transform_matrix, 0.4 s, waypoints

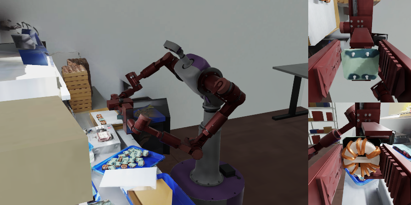R 616 -15 197, 1 100 1, 100 -1 0, 33. L 630 6 195, 1 -100 0, 0 0 100, 36. Base. Head 0 55. Camera 1021 1661 873, -32 -88 -34, -94 34 0
right matrix: 0.001 1.000 0.010 0.616 -0.006 -0.010 1.000 -0.015 1.000 -0.001 0.006 0.197; gripper: 0.033
left matrix: 1.000 0.002 0.005 0.630 0.005 -0.003 -1.000 0.006 -0.002 1.000 -0.003 0.195; gripper: 0.036
base: 0.000 0.000 0.000
head: 0.000 0.956

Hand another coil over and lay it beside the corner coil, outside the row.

right matrix: 0.002 1.000 0.009 0.616 0.002 -0.009 1.000 -0.015 1.000 -0.002 -0.002 0.197; gripper: 0.025
left matrix: 1.000 0.002 0.005 0.630 0.005 -0.006 -1.000 0.006 -0.002 1.000 -0.006 0.196; gripper: 0.051
base: 0.000 0.000 0.001
